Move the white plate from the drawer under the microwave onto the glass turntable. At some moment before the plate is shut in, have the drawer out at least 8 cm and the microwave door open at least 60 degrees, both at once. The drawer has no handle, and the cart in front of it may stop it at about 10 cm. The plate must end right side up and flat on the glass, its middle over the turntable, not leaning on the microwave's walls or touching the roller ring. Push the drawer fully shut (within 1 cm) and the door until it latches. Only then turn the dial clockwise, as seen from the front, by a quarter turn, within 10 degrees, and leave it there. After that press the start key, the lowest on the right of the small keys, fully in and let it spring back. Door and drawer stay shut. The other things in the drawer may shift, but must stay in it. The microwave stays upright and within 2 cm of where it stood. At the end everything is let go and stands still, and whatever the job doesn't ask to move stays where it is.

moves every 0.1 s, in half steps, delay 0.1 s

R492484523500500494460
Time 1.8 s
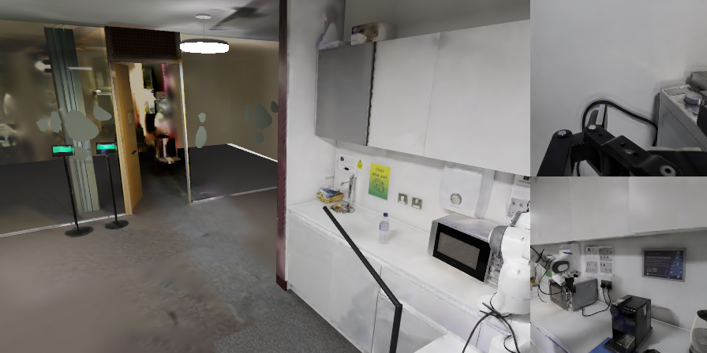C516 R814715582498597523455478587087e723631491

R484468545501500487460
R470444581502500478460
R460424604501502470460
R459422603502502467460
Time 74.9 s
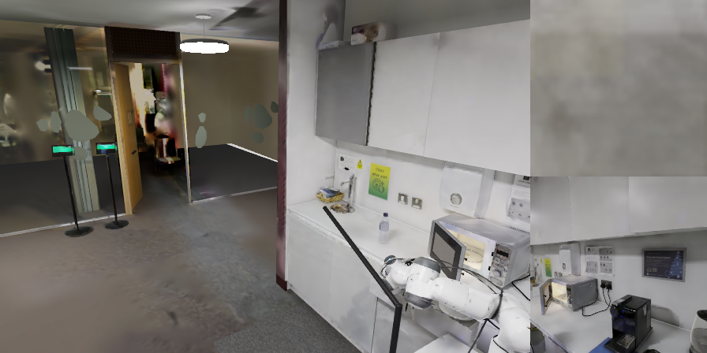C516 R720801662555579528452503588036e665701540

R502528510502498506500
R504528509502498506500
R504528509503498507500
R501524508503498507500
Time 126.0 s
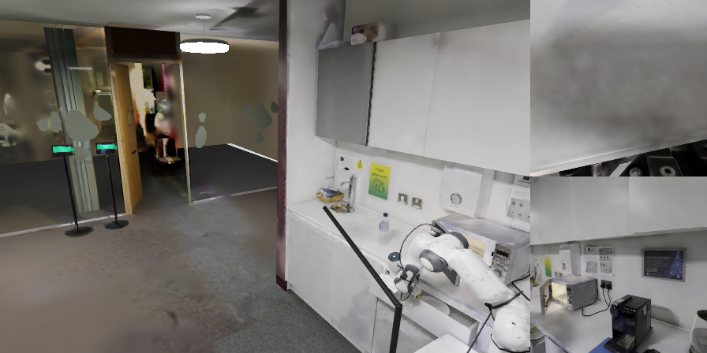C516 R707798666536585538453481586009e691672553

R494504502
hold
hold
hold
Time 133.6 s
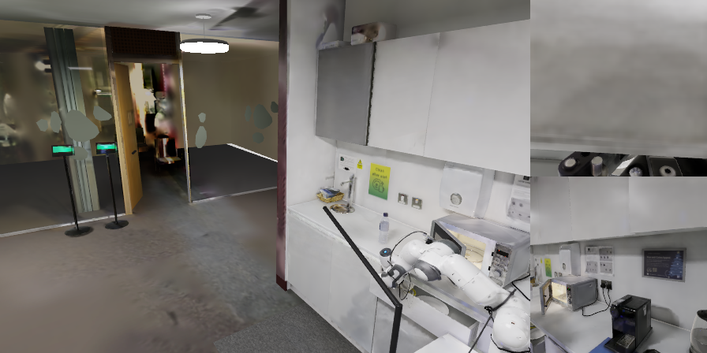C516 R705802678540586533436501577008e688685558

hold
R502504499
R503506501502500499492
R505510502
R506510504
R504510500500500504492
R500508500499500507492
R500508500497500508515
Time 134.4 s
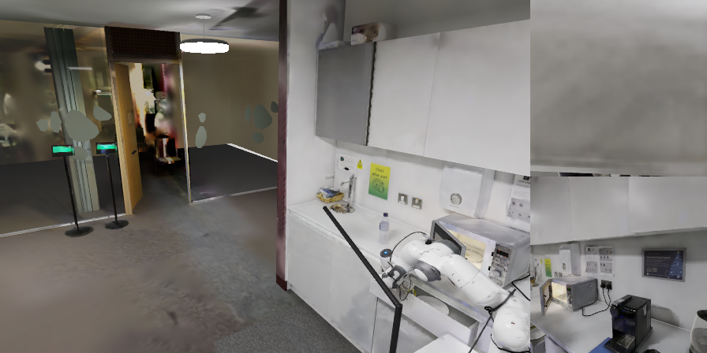C516 R705802678540585533436500576008e688686559

R499508498496500506515
R499508496498502505515
R496508495498502505507
R496508495498502505500
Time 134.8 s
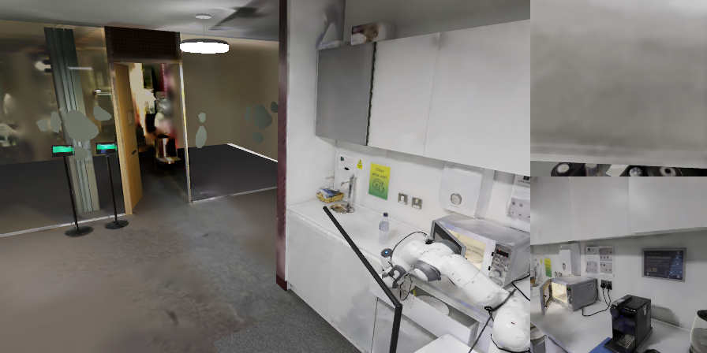C516 R706802679539586533435500576024e688686559

R496508495498502505500
R497506497
R497502497
R496500500
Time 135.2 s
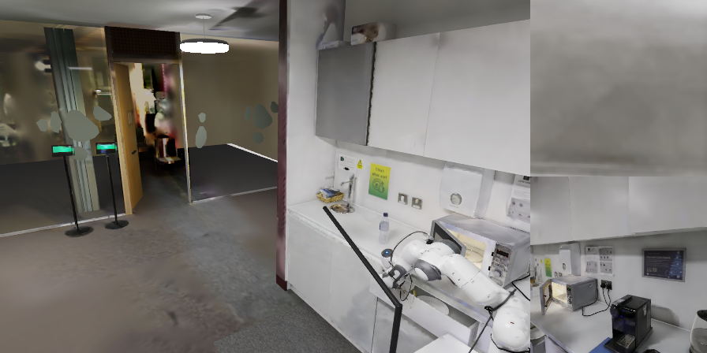C516 R706803678538587533436499577024e689685559

R496500500
hold
R494502496495500504500
R492502490493500509500
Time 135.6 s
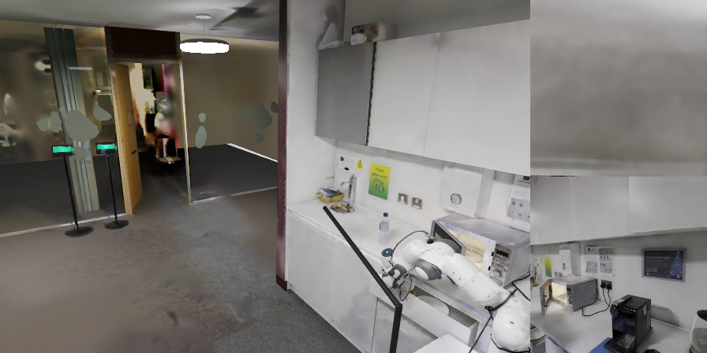C516 R705803678537587532436499577024e690685560

R488500487489500515500
R485496484488500518500
R481488480488500518500e514476497
R479482474487500516500e504474490
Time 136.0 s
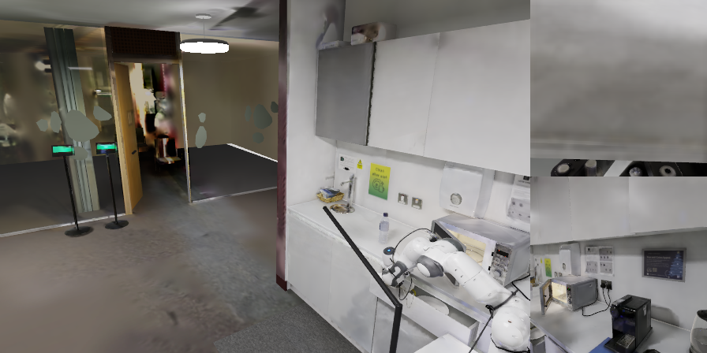C516 R703804678530591530436496576024e693683561

R477474468487500512500
R477466464490500506500
R484452461493502499500
R492442458497502493500
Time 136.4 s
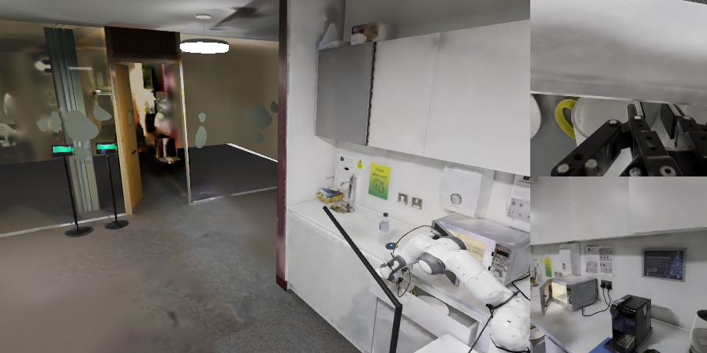C516 R699800677524593527436494576024e694680560

R500432457499502487500
R508426456504502483500
R513422452506504478500e453454431
R517420450508506477500e450456425
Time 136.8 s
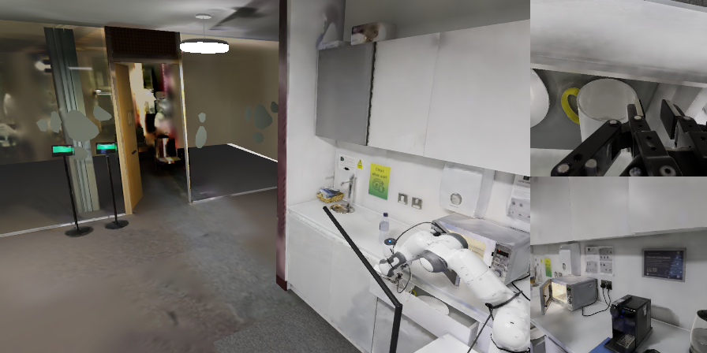C516 R696790674526592529434495575024e692673555

R515444457506506483500
R514468466504508488500
R518486475501508491500
R523494482501508491500
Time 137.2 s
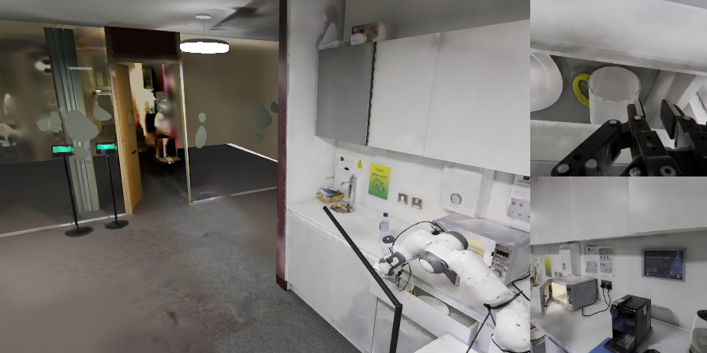C516 R695782670531590531433497575024e687669548

R523494487501508493500
R519494488501506493500
R511494489502506495500
R503496492
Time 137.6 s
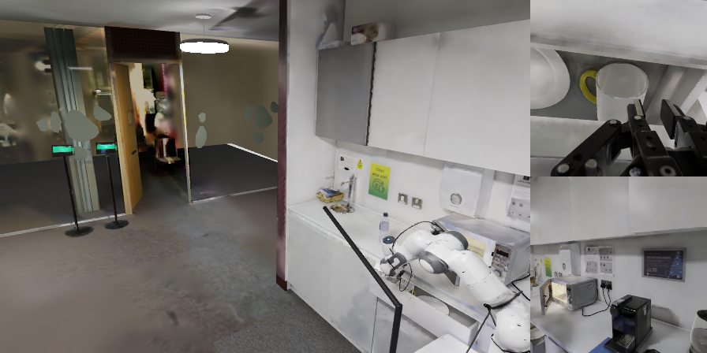C516 R698782670533589531435498576024e687669547

R500498496
hold
hold
hold
